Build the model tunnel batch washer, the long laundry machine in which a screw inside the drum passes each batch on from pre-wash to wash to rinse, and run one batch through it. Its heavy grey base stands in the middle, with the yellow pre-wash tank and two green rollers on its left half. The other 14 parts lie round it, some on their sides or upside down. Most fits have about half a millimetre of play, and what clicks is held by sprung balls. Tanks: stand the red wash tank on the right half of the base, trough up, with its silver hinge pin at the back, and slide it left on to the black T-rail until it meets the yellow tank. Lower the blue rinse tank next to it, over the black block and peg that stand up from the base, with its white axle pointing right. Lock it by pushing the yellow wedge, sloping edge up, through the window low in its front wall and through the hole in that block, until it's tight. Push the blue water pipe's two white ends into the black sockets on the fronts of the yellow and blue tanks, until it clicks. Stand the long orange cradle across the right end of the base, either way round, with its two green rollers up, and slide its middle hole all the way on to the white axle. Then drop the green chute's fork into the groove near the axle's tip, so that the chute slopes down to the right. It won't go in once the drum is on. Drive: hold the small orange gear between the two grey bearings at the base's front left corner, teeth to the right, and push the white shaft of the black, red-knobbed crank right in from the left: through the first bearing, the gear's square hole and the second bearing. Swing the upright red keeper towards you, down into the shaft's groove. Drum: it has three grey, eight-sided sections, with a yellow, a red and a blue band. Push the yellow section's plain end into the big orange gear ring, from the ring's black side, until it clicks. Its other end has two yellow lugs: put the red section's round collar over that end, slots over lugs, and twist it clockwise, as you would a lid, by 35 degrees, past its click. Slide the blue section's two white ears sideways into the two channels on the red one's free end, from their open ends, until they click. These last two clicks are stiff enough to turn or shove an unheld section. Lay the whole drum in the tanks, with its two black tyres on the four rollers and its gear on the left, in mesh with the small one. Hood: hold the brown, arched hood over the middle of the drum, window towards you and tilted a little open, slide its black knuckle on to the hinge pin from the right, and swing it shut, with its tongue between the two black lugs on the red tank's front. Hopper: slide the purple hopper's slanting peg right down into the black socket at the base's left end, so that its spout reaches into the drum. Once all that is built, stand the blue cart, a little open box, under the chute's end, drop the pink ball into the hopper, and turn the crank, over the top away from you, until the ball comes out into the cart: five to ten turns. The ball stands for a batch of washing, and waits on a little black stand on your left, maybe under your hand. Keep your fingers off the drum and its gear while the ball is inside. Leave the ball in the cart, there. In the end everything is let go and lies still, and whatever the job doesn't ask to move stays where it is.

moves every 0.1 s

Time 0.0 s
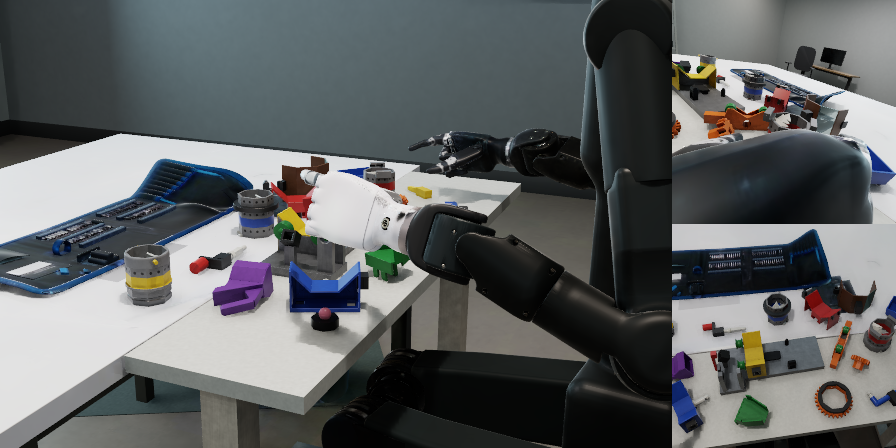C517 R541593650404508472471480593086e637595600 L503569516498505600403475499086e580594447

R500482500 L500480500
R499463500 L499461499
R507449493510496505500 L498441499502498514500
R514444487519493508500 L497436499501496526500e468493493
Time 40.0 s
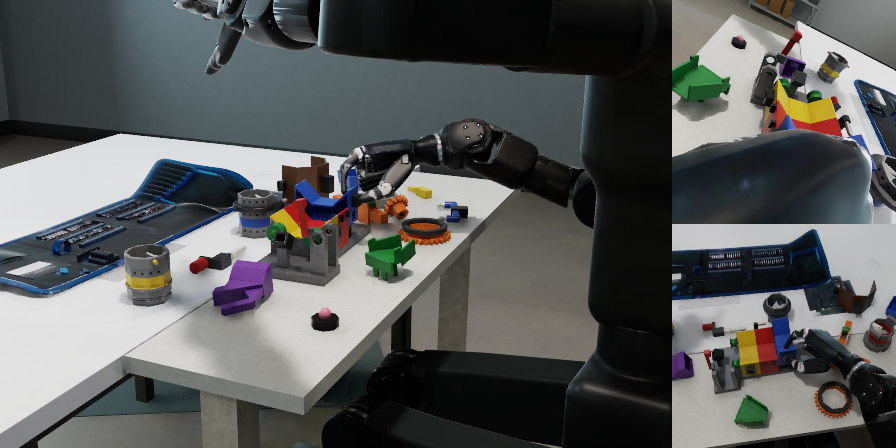C517 R506592584446546429416460538021e608594587 L459528540462575555488438577086e509511443

R500500499
R499499499
R498498500500499501490
R499498503
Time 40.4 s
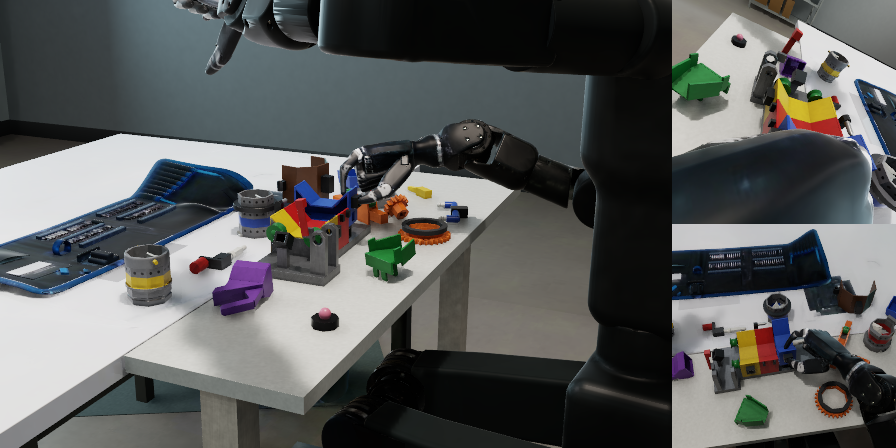C517 R506593584446546430416460538021e608594587 L459528540462575555488438577086e509511443

R500499506
R502500505500501500490
R503501504
R503502501
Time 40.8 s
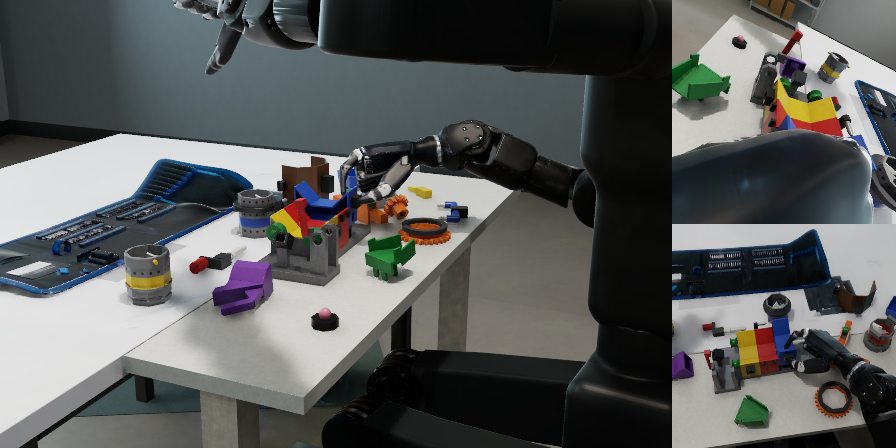C517 R506593584446546429416460537021e608594587 L459528540462575555488438577086e509511443

R502500499
R501501498
R500502498
R499500499
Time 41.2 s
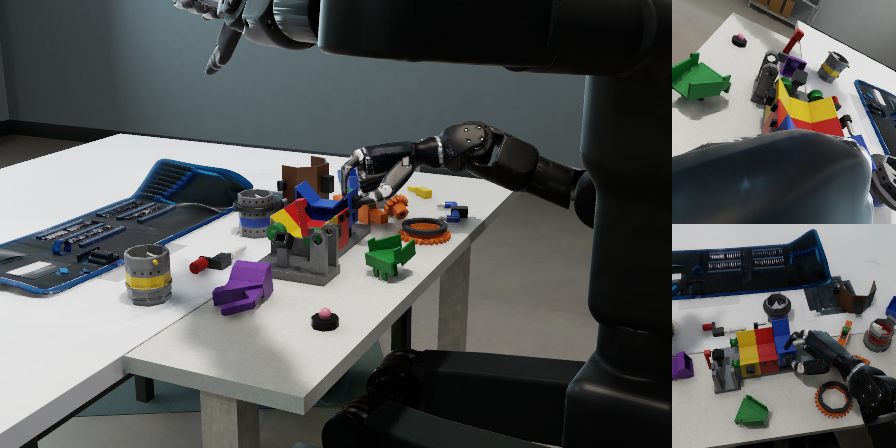C517 R506593584446546430417459538021e608594587 L459528540462575555488438577086e509511443

R497499500
R498499502
R500500504e501499507
R501503503e502500507
R502505503
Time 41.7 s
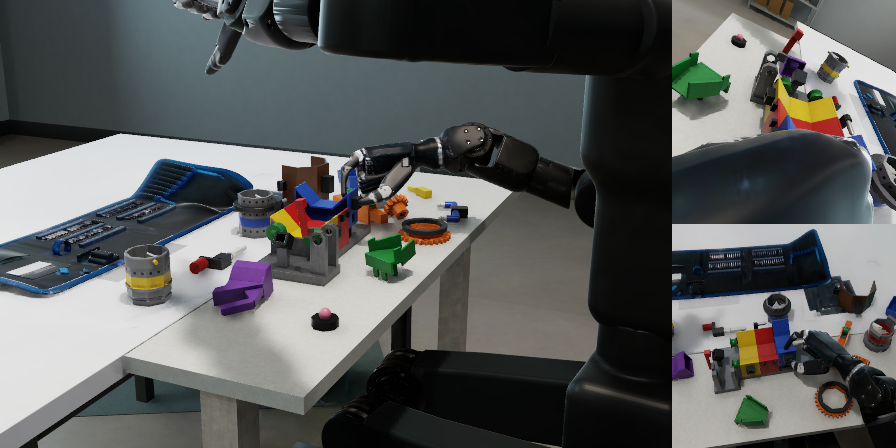C517 R506593584446546430417459538021e608594587 L459528540462575555488438577086e509511443

R502504503
R502504503
R501503503
R501503503
R501502503
R501502503
R501502502
R501502502
R500502502
R500501502
R500501502
R500501501
R500501501
hold
R500496503500499499490
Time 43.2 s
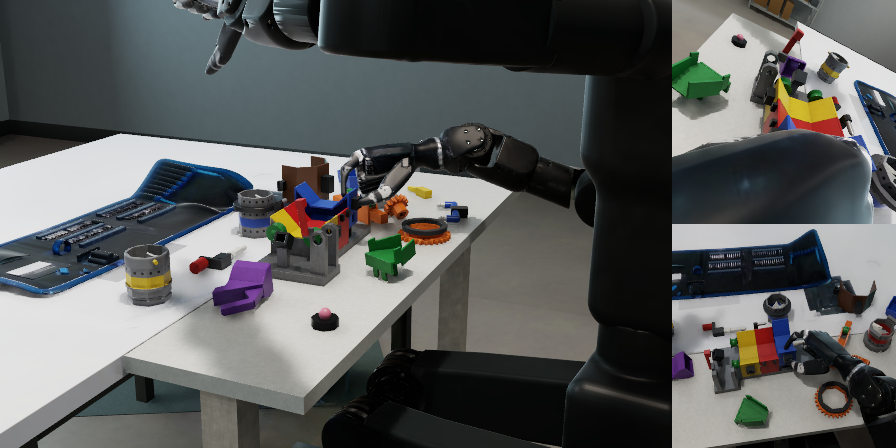C517 R506593584446545429417459538021e609594588 L459528540462575555488438577086e509511443

R500491504
R501494504
R500498504
R501499503
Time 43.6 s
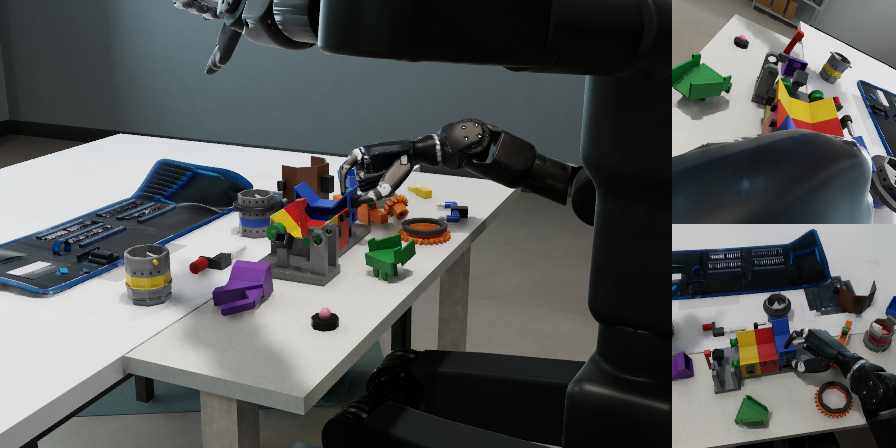C517 R506593584448546429416461536021e608593589 L459528540462575555488438577086e509511443

R501498503
R501499503
R501499503
R500500501
R500500499
R499499500499500501490
R498498500
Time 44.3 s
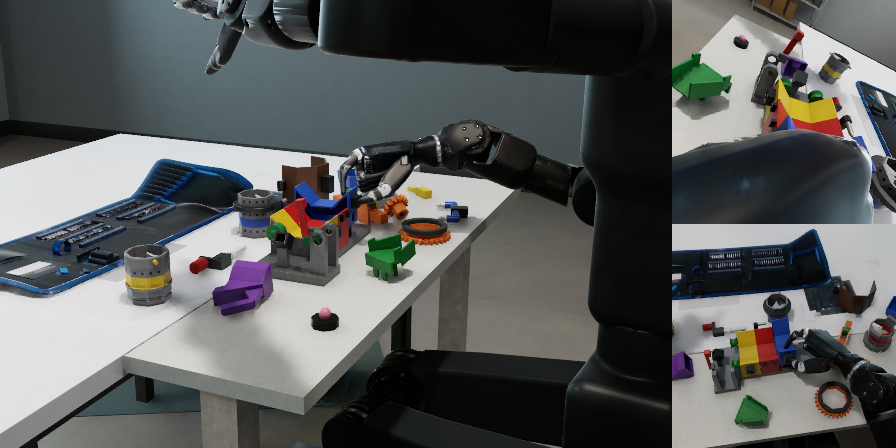C517 R506593584447546429416460536021e608594589 L459528540462575555488438577086e509511443

R498498503
R499500506
R502501505
R503502504
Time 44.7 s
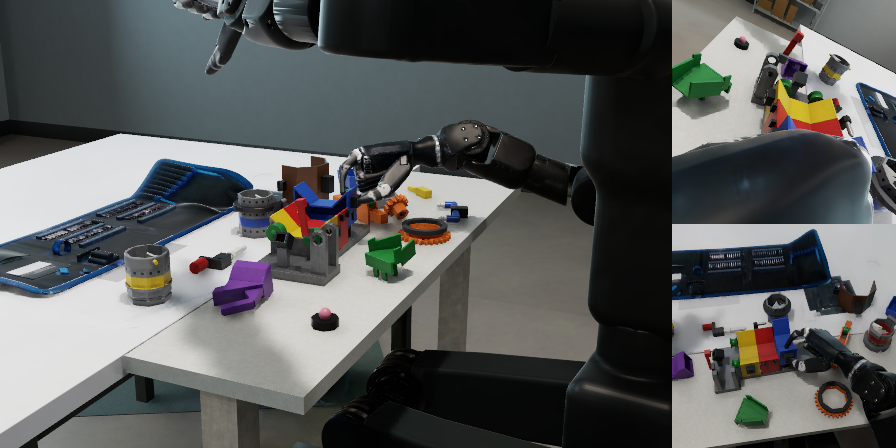C517 R506593585448545428416460536021e608593590 L459528540462575555488438577086e509511443

R503501501
R502501499
R502502498
R501502497
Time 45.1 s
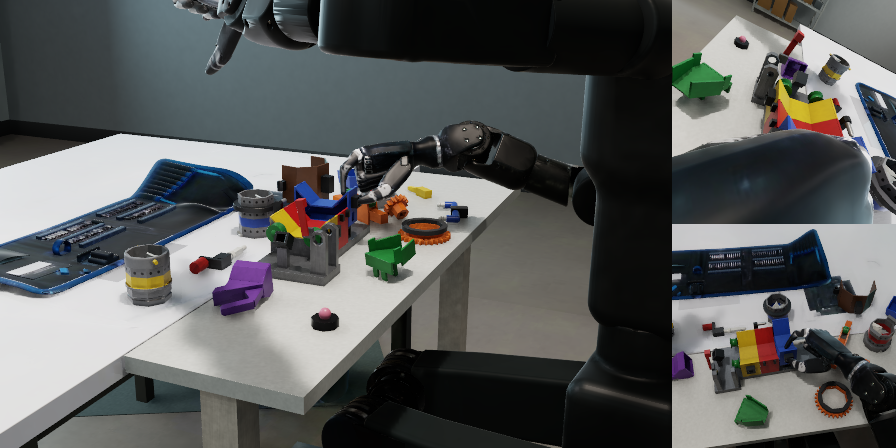C517 R506593584447545428416459536021e608593590 L459528540462575555488438577086e509511443

R500501497
R498501497
R498501498
R499501499
